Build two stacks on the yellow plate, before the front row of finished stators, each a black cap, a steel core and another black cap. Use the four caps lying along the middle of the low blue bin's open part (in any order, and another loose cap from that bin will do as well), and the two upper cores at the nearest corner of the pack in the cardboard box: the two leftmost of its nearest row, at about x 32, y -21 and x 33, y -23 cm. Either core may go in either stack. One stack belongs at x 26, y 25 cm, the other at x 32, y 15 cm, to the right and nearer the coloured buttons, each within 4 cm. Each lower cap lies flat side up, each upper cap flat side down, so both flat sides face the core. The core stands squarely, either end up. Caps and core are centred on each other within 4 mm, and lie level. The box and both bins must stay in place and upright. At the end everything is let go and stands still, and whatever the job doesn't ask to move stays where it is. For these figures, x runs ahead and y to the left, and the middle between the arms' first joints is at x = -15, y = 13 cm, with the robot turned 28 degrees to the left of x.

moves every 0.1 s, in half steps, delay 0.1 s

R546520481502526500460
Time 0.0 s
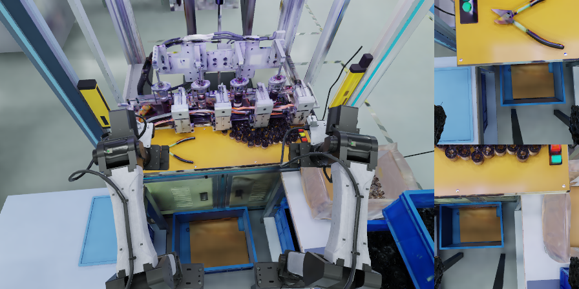C555 R572656349497589546600502503094 L454658346498588547600500503094

R592540464504550497460
R624554440506568497461
R632546435511574494480
R627542430513572490490
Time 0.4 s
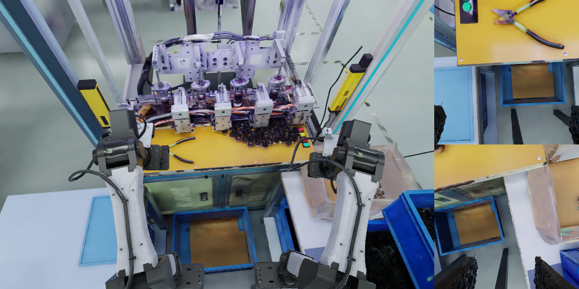C555 R585666341506590543598504479040 L454658346498588547600500503094

R625544428512570488500
R621546419510570486500
R616546413510570486500
R611546404508570485500
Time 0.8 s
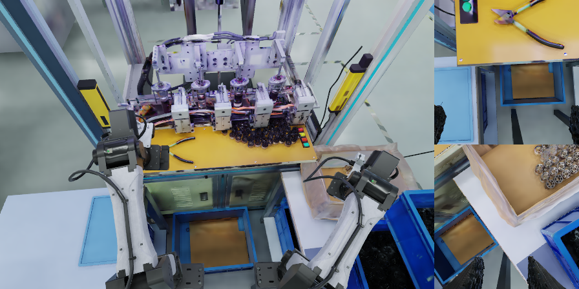C555 R603676327523589538582503443035 L454658346498588547600500503094

R606546399508570485500
R599546392505570483500
R592548387505570483500
R583548380503572481500
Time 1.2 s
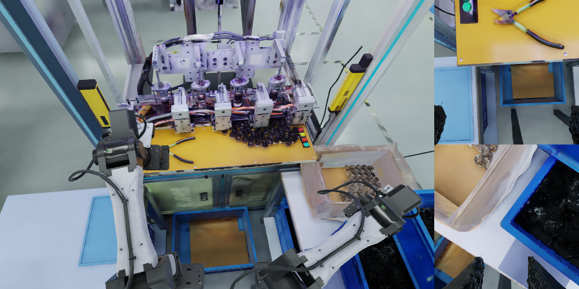C555 R618687309537589527555502416035 L454658346498588547600500503094

R578548373503572481500
R567550370501572482500
R561550369499570482500
R545528412498548484500
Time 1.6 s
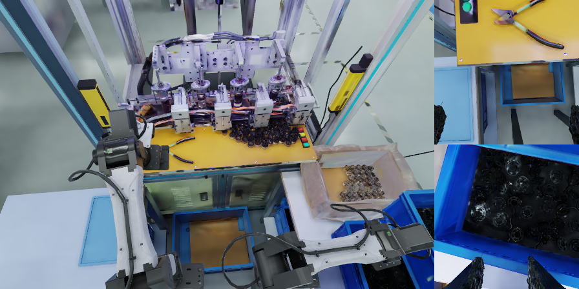C555 R627699288546588511519502402035 L454658346498588547600500503094

R533504452498526486500
R526490482498510488500
R517492491497506490500
R513494492497506494500
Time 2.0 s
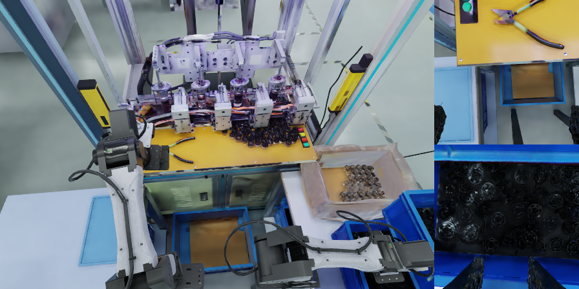C555 R631702280551586504505502400035 L454658346498588547600500503094

R509496493497506494500
R507498491497504496500
R503500495
hold
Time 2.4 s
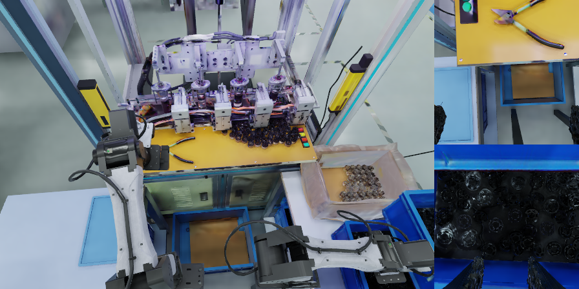C555 R632701279553585502503501400035 L454658346498588547600500503094

hold
hold
hold
hold
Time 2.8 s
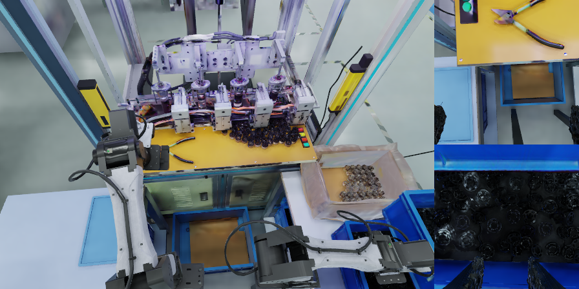C555 R632701279553585502503500400035 L454658346498588547600500503094

R508526511501502504500
R517552522501504508500
R522572525502502510500
R526574526501500508500
R531562518
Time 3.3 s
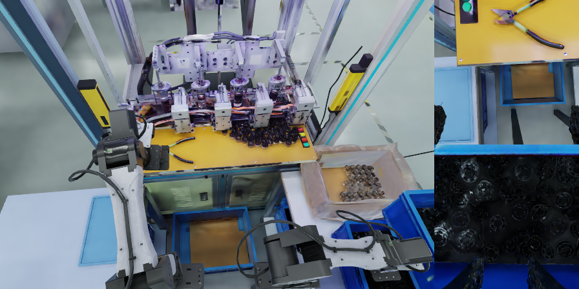C555 R633710281547588501502500400035 L454658346498588547600500503094

R535556515500500498500
R530554512
R528554508
R521534507
